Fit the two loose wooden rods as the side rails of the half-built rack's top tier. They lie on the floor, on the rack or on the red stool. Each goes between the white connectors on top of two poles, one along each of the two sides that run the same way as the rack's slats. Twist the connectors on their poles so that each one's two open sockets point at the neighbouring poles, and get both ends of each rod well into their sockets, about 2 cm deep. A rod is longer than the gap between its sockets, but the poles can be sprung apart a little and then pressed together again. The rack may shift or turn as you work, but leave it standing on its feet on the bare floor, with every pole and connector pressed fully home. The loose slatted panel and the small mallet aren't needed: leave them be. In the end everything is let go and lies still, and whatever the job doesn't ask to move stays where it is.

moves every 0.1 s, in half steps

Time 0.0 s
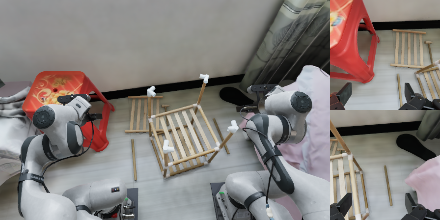C559 R595700374496588547600501506089e594651224 L404700363499588547600497508089e434650216

R483490517494502500485 L524492511496492500485
R464480536488506501485 L547484522490484498485
R452474550484508501489 L565478533486482497488
R456474548484506501500 L559478533488482497500
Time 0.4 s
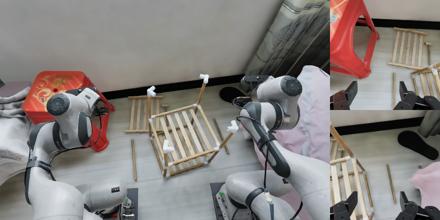C559 R588696381497592540600502502074e594641234 L413697368496591541598496519074e436645221

R460476538484506501500 L557478529490482498500
R456474540484508503500 L557480525488482497500
R454476544484508503500 L557478529488482497500
R456478544486506501500 L555478531488482497500
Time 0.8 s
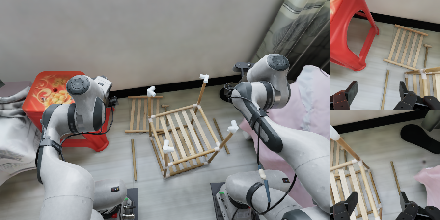C559 R579692390497595530600504497075e592631250 L425693373492594533595496532074e438638231

R456478542486506501500 L557480529488482497500
R456480542484508501500 L557480527488482497500
R454484544482508503500 L559482531488482497500
R454486548484506501500 L559482529488482497500
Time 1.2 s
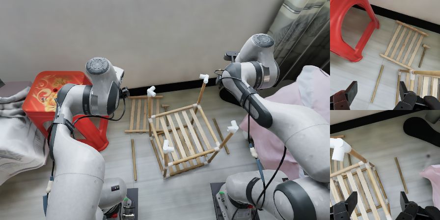C559 R570688399498598519599504491075e589625267 L437689379491597524589498545074e440632243

R454488546484506501500 L559486529488482497500
R454490544484508501500 L559488529488482495500
R454494544484508503500 L561490531488482495500
R454496546484508503500 L559490531486482497500
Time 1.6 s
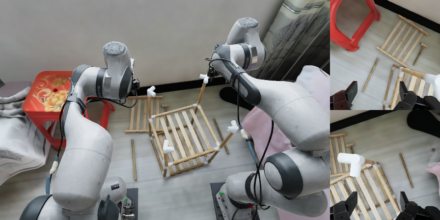C559 R561687408497600509599504485075e586623285 L449687385491599514583499556074e440627256

R454496546484508501500 L561494531486482499500
R452496546484506501500 L559496531488482499500
R452498546484506501500 L559498531488480497500
R454500546482508501500 L559498529488480497500
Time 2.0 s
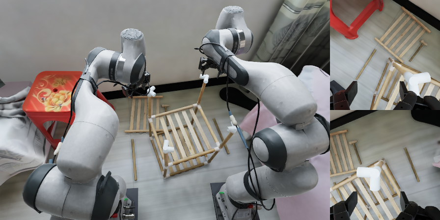C559 R551688418496600497598503479075e584624302 L462687391492600504574503567074e438624271

R473498527490504502500 L535498520492490500500
R492496510 L529498517494492500500
R502494492 L531496513494488500500
R500498494 L541498518492488500500
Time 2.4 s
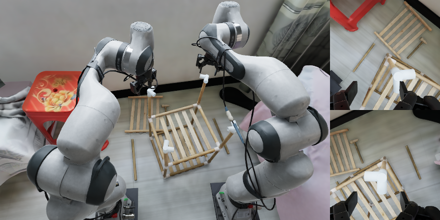C559 R549687420496600495597503478075e583626308 L470687394492600499568506573074e436624281

R498506500 L519500515494494500500
R498504502 L514498511496496500500
L518496505498494500500
L522498507498494500500
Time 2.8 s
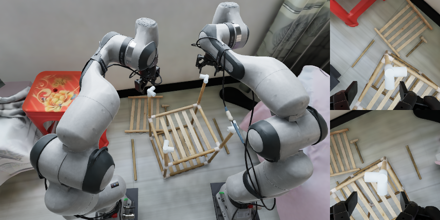C559 R549687420495600495598503478075e583626309 L474687396493600496565508575074e434624289

L514502509496496500500
L512500509496496500500
L516498507
L516498507498496500500
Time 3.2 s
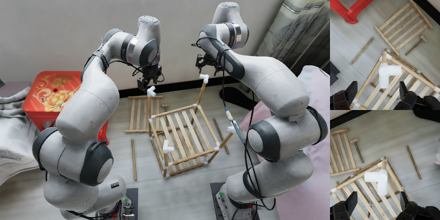C559 R549688420495600495598503478075e582626309 L476687398494600494563509577074e432625293

L514500505
L506500504
hold
hold
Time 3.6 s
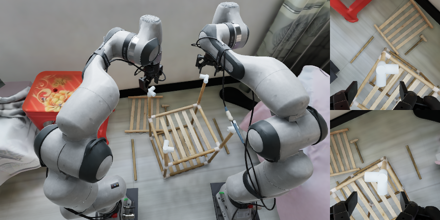C559 R549687420495600494598503478075e583626308 L477687399494600493562509578074e432625295

hold
R502512494500502500468 L506512494500500500468
R503526488500502500468 L512526491500502500468
R502536490500502500472 L512538491500502500472
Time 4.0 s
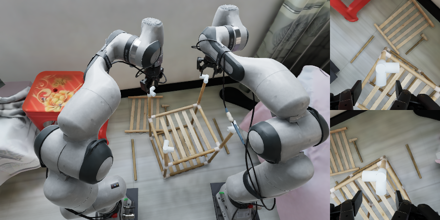C559 R549691419496600494597503477055e583626307 L479690397493600493563510577057e432625295

R502534494500502500482 L506534496500502498481
R500526498500502500493 L502526498500500498490
R500520500 L500520498
R500516500 L500518498
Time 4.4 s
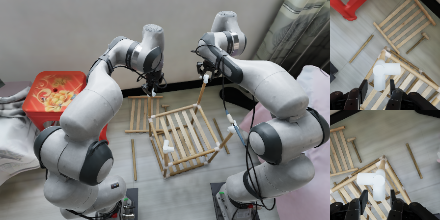C559 R549696418496600494597503477042e583625306 L479696397494600492563510577042e432625294

R500516500 L500516500
R498516500 L500516500
R498514500 L500516498
R500514500 L500514498
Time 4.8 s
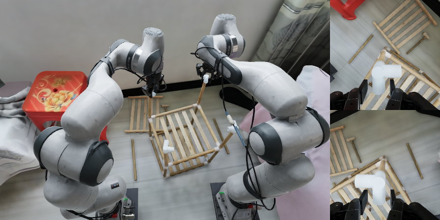C559 R549699418496600494597503477042e583625306 L479699397494600492563510577042e433625293

R500510500 L500510500
R500506500502500500460 L500504500500500500460
R500500500502500500460 L500502500500500500460
R500500500500500500462 L500500500500502500461
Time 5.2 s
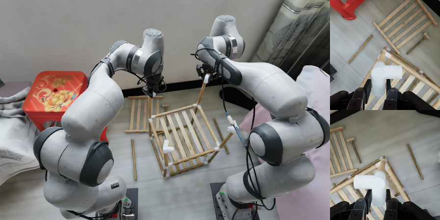C559 R549699418495600494597503477025e583625306 L479700397494600493563510577026e433625293

R500502500500500500472 L500500500500502500471
R500502500500500500479 L500500500500500500478
R500502500500500500479 L500500500500500500479
R500502500500500500479 L500500500500500500479
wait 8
R504502500500486500490 L498500498500514498490
R506502498502472502490 L496500496498526498490
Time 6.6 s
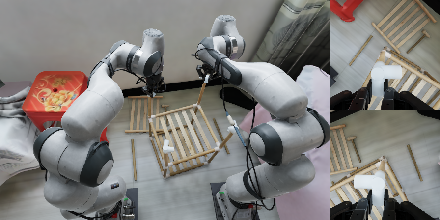C559 R550699418496600494599503484022e583625306 L479700396494600493569510572022e433625293

R508502498502468502490 L494500496498530496490
R508502498502470502490 L494500496498530496490
R508502500500470502490 L494500496498530496490
R508502500500468502490 L496500496498530498490
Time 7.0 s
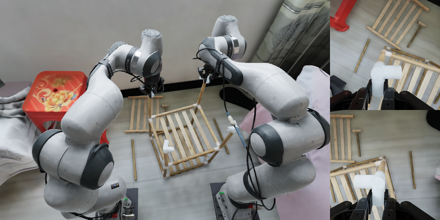C559 R551699417496600494600505508022e583625305 L477699395494600492584509554022e433624291

R504502500500482500490 L494500496498530498490
L494500496498532498490
L496500498500518498490
hold
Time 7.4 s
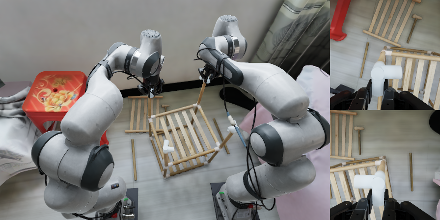C559 R552699417496600494599505512022e583625305 L476699395493600492592509539022e433624290

hold
hold
hold
R500502500500500500521 L500500500500500500521
R500502500500500500521 L500500500500500500521
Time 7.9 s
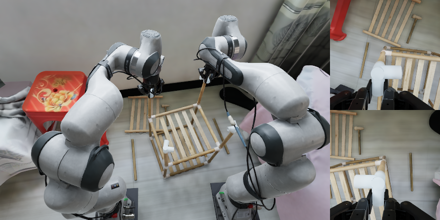C559 R552700417496600494599505512027e583625305 L476699395494600493592509539026e433624290

R500502500500500500521 L500500500500500500521
R500496502500500500511 L500500500500500500513
R500492500
R500496500
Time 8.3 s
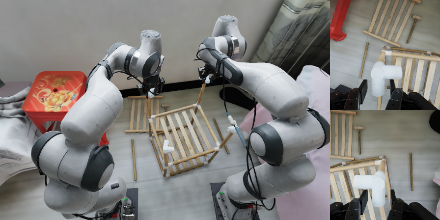C559 R552700417496600494599505512042e583625305 L476699395494600493592509539043e433624290

hold
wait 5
R504460500 L502462502
R506420500 L502422504
R513424481502500504532 L472428499502504496500
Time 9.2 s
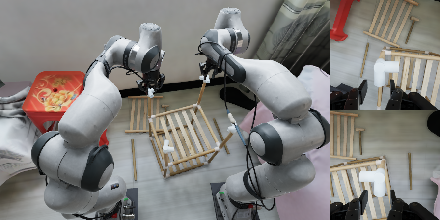C559 R552690417495600494599505512044e583625305 L476690395494600494592508538043e434624289

R518462461502500508532 L440470495504508494500
R518494457502500508528 L436502493504506494500
R516496461502502508518 L444502491506508494500
R514498461502502508509 L442504491506510494500
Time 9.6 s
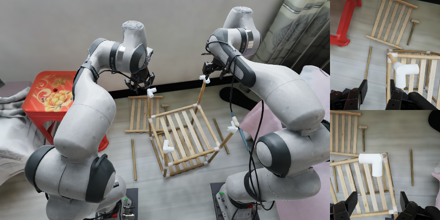C559 R556686409490599495599510511075e585623295 L463688394498600497594503533043e435623280

R518504455504500510500 L428512493508508492500
R518500455504500510500 L438526491508508494500
R516500453504500510500 L446536490508510494500
R516502459502500508500 L448542492506510494500
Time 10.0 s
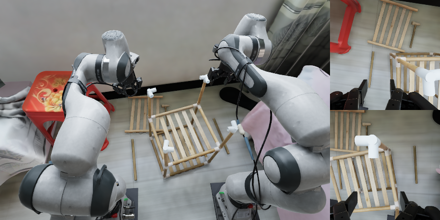C559 R560686400484599497598516511075e587623284 L450693392502600503596497527043e437624271

R516502457504500508500 L456550494506508494500
R516500457504500508500 L470560495504506494500
R518500455504502510500 L476566495504504496500
R518502457502502510500 L478564497504504498500
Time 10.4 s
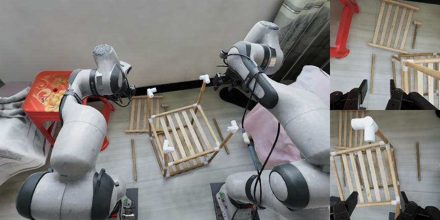C559 R563685391479598498597521510075e589623273 L443706391505600505597494523043e437624267

R516502457504500510500 L484564497
R516500457504500508500 L490566496502502498500
R516500455504500508500 L490568498
R516502457502500508500 L494570500502504498500
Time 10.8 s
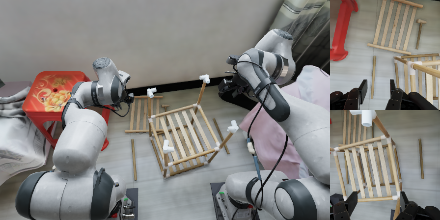C559 R567685382474597500596526511075e590626262 L440719390506600506597493522043e436624268

R516502457502500510500 L498570502
R516500457504500510500 L500570502502502498500
R516500453504502510500 L500570500
R516500455502502508500 L500570500502502498500
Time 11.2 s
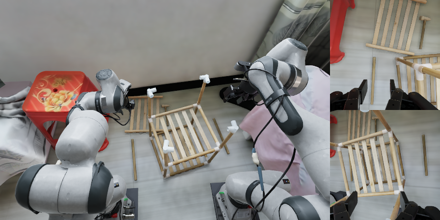C559 R571685373468595502594531510075e592629253 L439734389507600507598492520043e434623273

R516500457502500508500 L500570502
R516500457502500510500 L500570502502502498500
R516502455504500510500 L502570500
R516500455504500510500 L500570500502502498500
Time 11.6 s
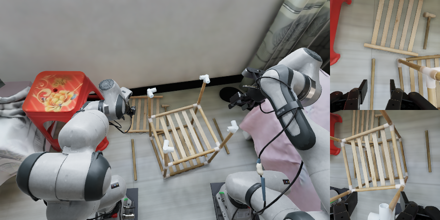C559 R574684364463593503593537510075e593634244 L438749389508599508598491520043e432623281

R514500455504500508500 L500570502
R516500457502500508500 L500570502502504498500
R516502457502500510500 L500570500
R518502455504500510500 L498570498
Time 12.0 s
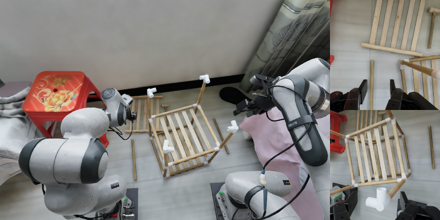C559 R578684355458590505590542510075e593640236 L438763388509599509598489518043e428624291

R516502457504500508500 L498570496502502500500
R507500472 L500570494
R502502492 L501570488502502498500
R500504504 L499568486
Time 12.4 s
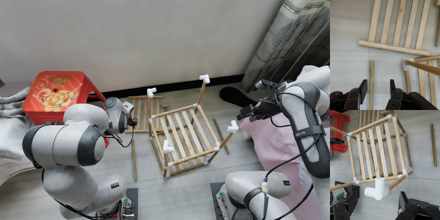C559 R580684350456589506589544510075e593644231 L437778386510599510598488517043e423627303

R500502504 L497568482500502502500
L497566476498502504500
L501564474496500504500
L499562470496500504500
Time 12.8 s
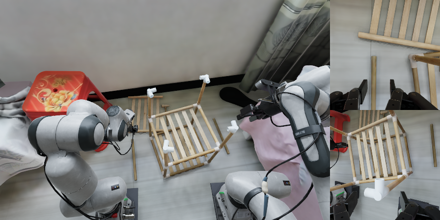C559 R580684351456589506589544510075e593643231 L437791380508599507598491517043e421632314

L500562466496502506500
L502560464496500506500
L500558464496500506500
L498556462496500506500
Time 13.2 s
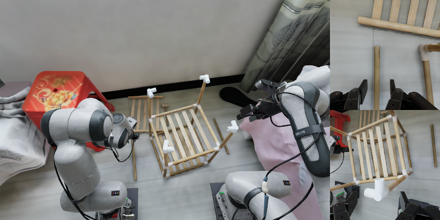C559 R580684351455589506589544510075e593643231 L436803372504600503598495517043e424637323

L498552462496500504500
L501534478
L499526484498502502500
L499526482
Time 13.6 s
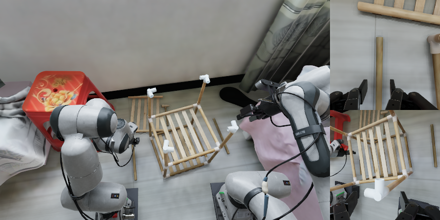C559 R580684351455589506589544510075e593643231 L436810366503600501599497517043e427642328

L501530480498500504500
L501526486
L500518490
L500514492498502502500
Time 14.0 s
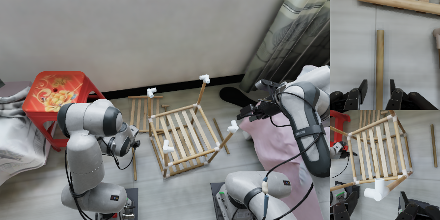C559 R580684351455589506589544510075e593643231 L436814363502600500599498517043e430645332

L498514490
L500514492
L500514492
L500514492
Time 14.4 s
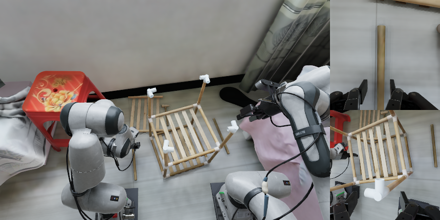C559 R580684351455589506589544510075e593643231 L436817361501600500599499516043e430647334

L500508496
L502504500
hold
hold
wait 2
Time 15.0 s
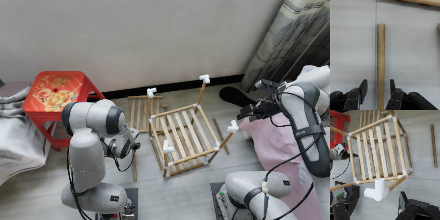C559 R580684351455589506589544510075e593643231 L436817361501600500599499516043e431647334

hold
hold
hold
hold
hold
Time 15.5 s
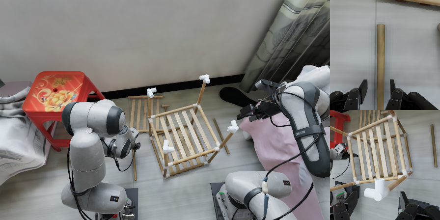C559 R580684351455589506589544510075e593643231 L436817361501600500599499516043e431648335

R490514502500500500468 L500524502498500502494
R482528503500500500468 L500544502500500502494
R486524501500500500472 L502538504
R488522501500502500483 L502528502
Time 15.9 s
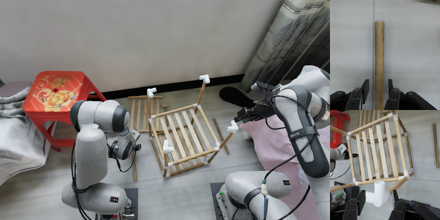C559 R577689351455589506589544510046e593644230 L436824361500600500599500516037e434655340

R488520501500502500493 L498522502
R486530503 L500530502498502500500
R492516502 L502520502
R494510500 L502510502
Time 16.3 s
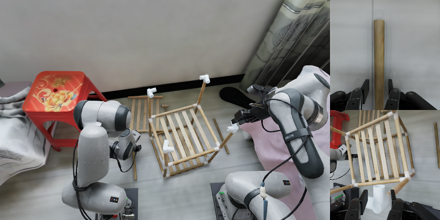C559 R575693351455589506589544510042e593645230 L436829362500600499599501516037e434659343

R494510500 L502508500
R492516502 L500514498
R494514504 L502516502
R494512502 L502514502
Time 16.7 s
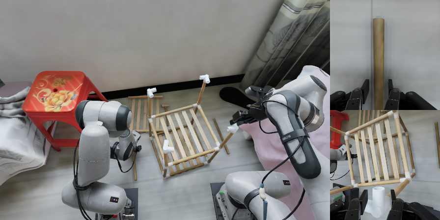C559 R574695352455589506589544510042e593645229 L436831361500600499599501515037e435661345

R492512502 L502512502
R494510500 L502510500
R498506500500500500460 L502504500502500498464
R500502500500500500460 L502500500502500498464
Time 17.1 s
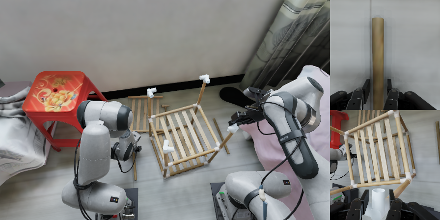C559 R573697352455589506589544510033e593645229 L436833362500600499599500515029e435663346

R500500500500500500462 L500500498500500500467
R500500500500500500472 L500500498498500500476
R500500500500500500479 L502500500500500500482
R500500500500500500479 L502500500500500500482
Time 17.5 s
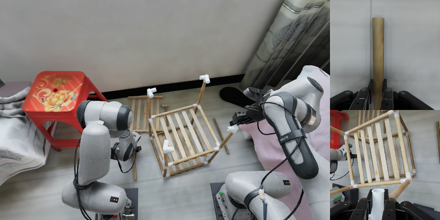C559 R573697352455589506589545510022e593645229 L436833361500600499599500516019e435662345

R500500500500500500479 L500500500500500500482
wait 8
R500500500500494500490 L499472514
R498500500500486500490 L497446528502500500490
R498500500500484500490 L496426534504500502490
R500500502500490500490 L497452516
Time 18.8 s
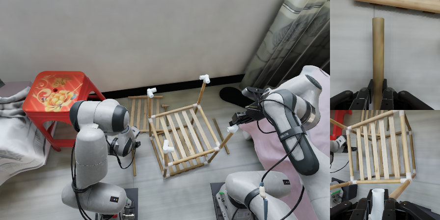C559 R572697351454589503588545517022e594644231 L435823367499600501599500516019e433653339

R500500500500492500490 L499460516
R498500498500488500490 L499452526502500502490
R498500500500484500490 L496430538504500502490
R500500500498490500490 L497452518
